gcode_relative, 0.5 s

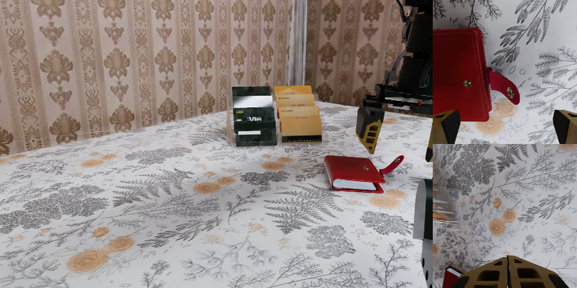R 254 -277 169, 45 8 -89, -57 -74 -35, 0. L 173 -16 60, 9 3 -100, -82 -56 -9, 79. Camera -8 536 228, 69 -65 -30, -69 -73 0

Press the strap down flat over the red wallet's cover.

T1 G91 G1 X1.0 Y0.1 Z0.5 A0.0 B-0.3 C0.0 S0.0
T2 G91 G1 X9.2 Y-12.5 Z-4.8 A5.1 B-6.6 C-0.4 S79.6
